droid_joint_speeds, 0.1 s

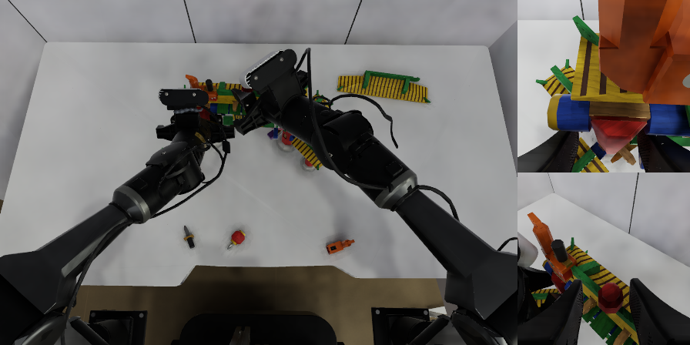R joints 35 102 -86 14 19 -15, 428 20 246, 65 58 -49, 66 -75 -3, 36. L joints -35 101 -69 52 33 -72, 427 116 131, 71 -2 -70, -1 -100 2, 47. Camera 121 4 750, 29 0 -96, 0 -100 0

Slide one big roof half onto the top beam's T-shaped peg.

[0.00, -0.08, 0.04, -0.03, 0.05, 0.05, 0.62, -0.02, -0.05, 0.01, -0.03, 0.05, 0.02, 0.51]
